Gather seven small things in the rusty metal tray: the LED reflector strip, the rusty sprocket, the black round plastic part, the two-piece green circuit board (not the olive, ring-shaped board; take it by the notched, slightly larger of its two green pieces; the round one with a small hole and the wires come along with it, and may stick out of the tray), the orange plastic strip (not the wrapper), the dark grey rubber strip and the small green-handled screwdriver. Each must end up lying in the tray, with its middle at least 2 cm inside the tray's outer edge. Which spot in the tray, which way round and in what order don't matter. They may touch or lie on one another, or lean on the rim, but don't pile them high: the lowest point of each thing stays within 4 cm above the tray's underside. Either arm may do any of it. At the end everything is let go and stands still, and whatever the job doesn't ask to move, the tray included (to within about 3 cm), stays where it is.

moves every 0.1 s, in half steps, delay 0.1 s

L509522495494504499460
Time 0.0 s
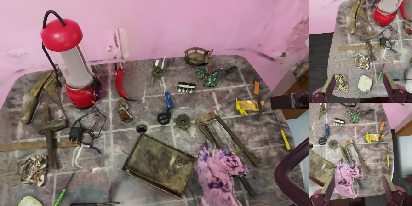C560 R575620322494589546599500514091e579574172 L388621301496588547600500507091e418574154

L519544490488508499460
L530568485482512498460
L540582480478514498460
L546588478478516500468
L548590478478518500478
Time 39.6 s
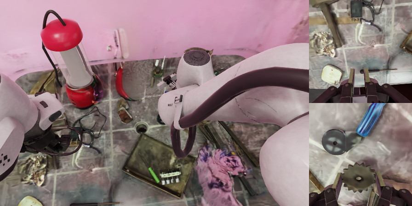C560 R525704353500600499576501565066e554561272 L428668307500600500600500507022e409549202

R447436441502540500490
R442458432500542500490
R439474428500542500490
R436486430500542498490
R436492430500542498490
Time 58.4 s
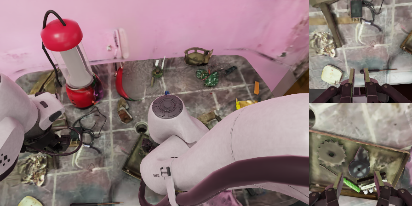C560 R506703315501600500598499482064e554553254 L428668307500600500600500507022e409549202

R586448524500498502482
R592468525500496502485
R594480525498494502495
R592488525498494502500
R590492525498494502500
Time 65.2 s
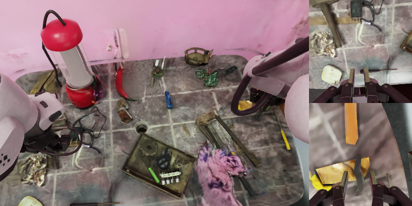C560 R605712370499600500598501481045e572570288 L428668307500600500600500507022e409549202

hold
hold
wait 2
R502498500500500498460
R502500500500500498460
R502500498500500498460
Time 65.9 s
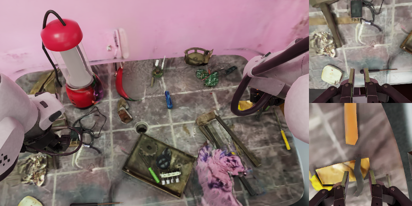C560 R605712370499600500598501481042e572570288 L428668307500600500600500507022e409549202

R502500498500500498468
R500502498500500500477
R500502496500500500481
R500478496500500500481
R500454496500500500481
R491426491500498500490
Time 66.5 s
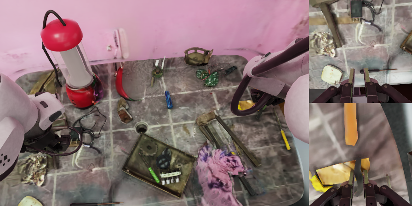C560 R605712371500600500598500481020e572570288 L428668307500600500600500507022e409549202

R484402482498496500490
R461400464496494502490
R443404448496490502490
R426426433496488502490
R417446424496488502490
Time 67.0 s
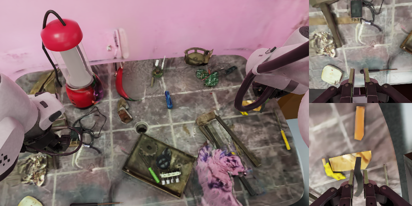C560 R601699370501600502599499487020e572563280 L428668307500600500600500507022e409549202

R413464417496488504490
R413476417496488502490
R415482420498488502490
R415484424500488502490
R415484426500486502490
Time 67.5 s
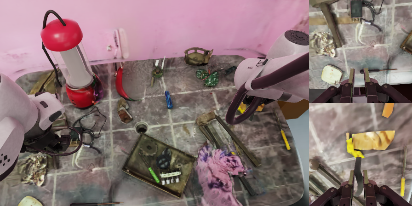C560 R588695360500600500600500496020e570557270 L428668307500600500600500507022e409549202

R414484428502486502490
R414484430502486500490
R416484430502488500490
R416484430502488500490
R416484430502488502490
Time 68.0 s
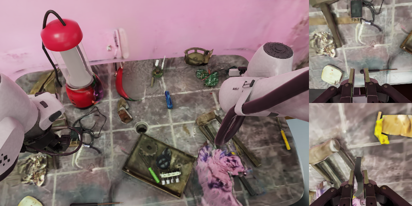C560 R571695349501600499600499508020e569553261 L428668307500600500600500507022e409549202

R418484430502486502490
R418486430502486502490
R418486430502486500490
R418486432502488500490
R420486432500488500490
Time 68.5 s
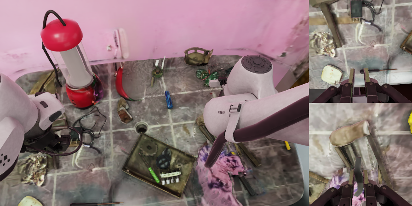C560 R555695338500600499598500519020e569551254 L428668307500600500600500507022e409549202

R420486432500488502490
R422486434502488502490
R422488434502488500490
R419486440504486502490
R417486448508486503490
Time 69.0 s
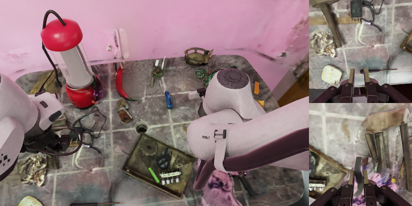C560 R540694327500600499596500529020e568549248 L428668307500600500600500507022e409549202

R414492454508486505490
R416500454508488505490
R424522455506488505490
R434540456504490502490
R459538468
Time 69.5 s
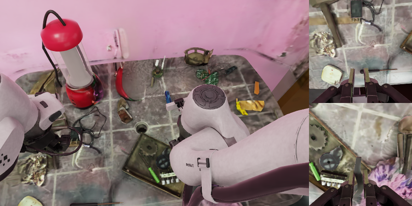C560 R524695320498600504592500540020e565549246 L428668307500600500600500507022e409549202

R476552478
R489556489
R495556491
R497554492496504500490
R497546492496506500490
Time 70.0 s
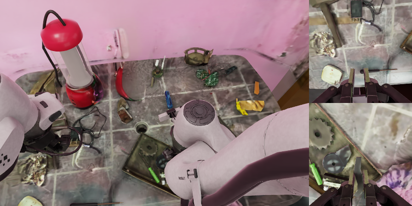C560 R520704317497600505590500543020e560551251 L428668307500600500600500507022e409549202

R497532494496506500490
R494526495496504500490
R494522497
R494516499
R494514499
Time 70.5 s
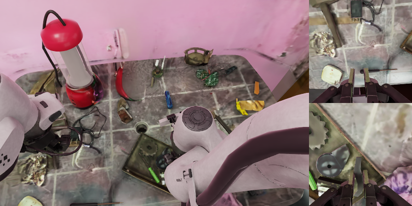C560 R521709315498600504591500542020e557553256 L428668307500600500600500507022e409549202

R496512500496504500490
R498512496494504497490
R501510492492504497490
R501508490492504497490
R501506492492504497490
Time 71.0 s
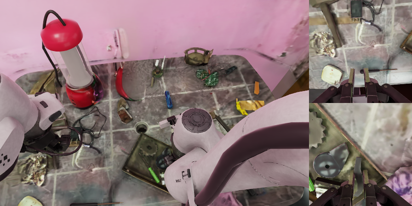C560 R521711314499600503591500542020e556554258 L428668307500600500600500507022e409549202

R499504494494504497490
R498502496494504497490
R498502496494504497490
R498502496494504497490
R498502496494504497490
R498500498494504497490
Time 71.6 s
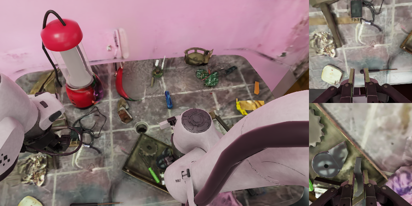C560 R522712313499600502591500542020e556554258 L428668307500600500600500507022e409549202

R496500500
R496500502
hold
hold
hold
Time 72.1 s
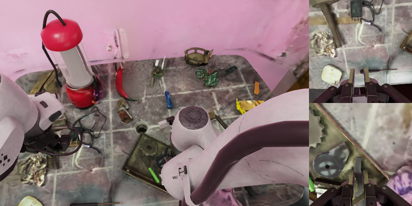C560 R521712313500600499591500541020e555554258 L428668307500600500600500507022e409549202

hold
hold
hold
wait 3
R500498498502498500514
R500498500502500500511
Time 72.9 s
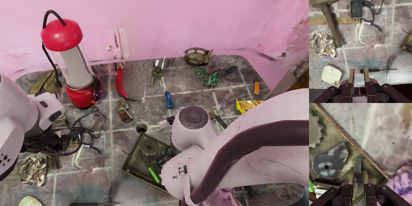C560 R521712313500600499592500540020e555554258 L428668307500600500600500507022e409549202

R500496500502500500511
R502492500
R502468500
R502444500
R511418507500502500500
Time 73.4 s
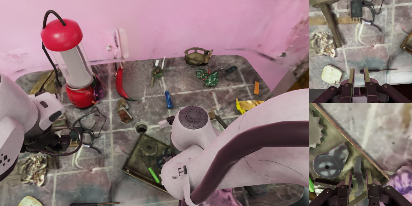C560 R521711313500600499592500540031e556554257 L428668307500600500600500507022e409549202

R519400514502504500500
R538402528502508500500
R553412539502510500500
R570436551502512500508
R581458560502512498508
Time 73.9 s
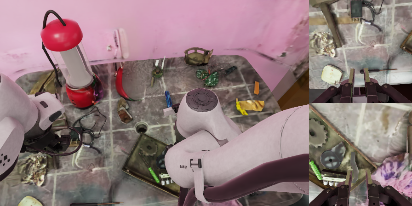C560 R523699317499600499593501536031e564550248 L428668307500600500600500507022e409549202

R584476564500512498506
R584488566500510498500
R584494568500508498500
R582500572498508498500
R582504572498508496500
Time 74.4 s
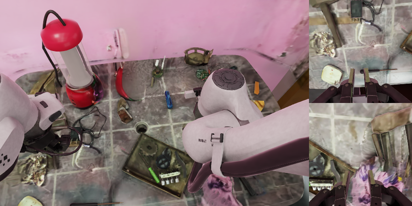C560 R538692329498600501597501524039e568549247 L428668307500600500600500507022e409549202

R579506574498508498500
R579508576498508498500
R579508576496508498500
R577508574496510500500
R575508575496510500500
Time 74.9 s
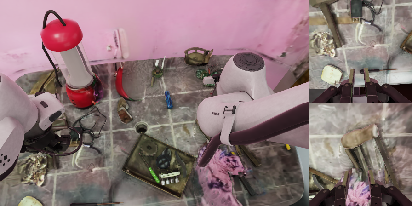C560 R552692341500600501599500515039e568551253 L428668307500600500600500507022e409549202

R575510575498510500500
R575510575498510500500
R575510573498510500500
R575510573496510502500
R575510575496510502500
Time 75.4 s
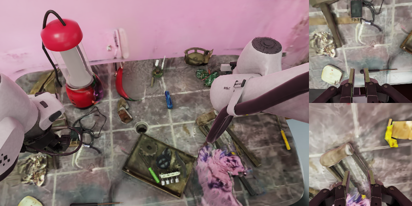C560 R564692352500600501600500506039e568553261 L428668307500600500600500507022e409549202

R575510577498510502500
R577510578498510502500
R577512578498510502500
R577512576496510502500
R577512578498510502500
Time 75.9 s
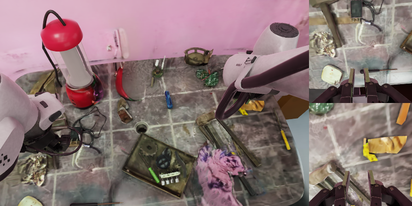C560 R579692366500600501600500495039e568557270 L428668307500600500600500507022e409549202

R577512578498510502500
R577512578498510502500
R577516578498510502500
R577518580498510502500
R555518559498506502500
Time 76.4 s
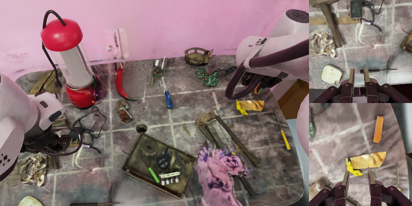C560 R591692377501600501599499486039e570562279 L428668307500600500600500507022e409549202

R551522557498504502500
R545524550498504502500
R546524549498504504500
R539522538
R533526533498502504500
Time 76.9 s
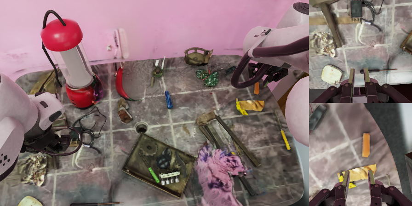C560 R600693386501600500598499480039e571568286 L428668307500600500600500507022e409549202

R525528529
R522530526
R520528522500500504500
R520528520
R518526520
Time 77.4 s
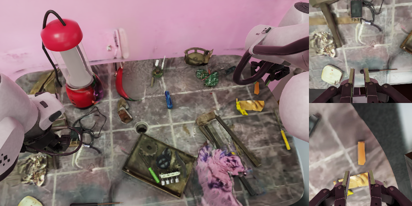C560 R604697390502600500597498477039e572573291 L428668307500600500600500507022e409549202

R518524520
R516524520
R513520515
R511516513
R507512511
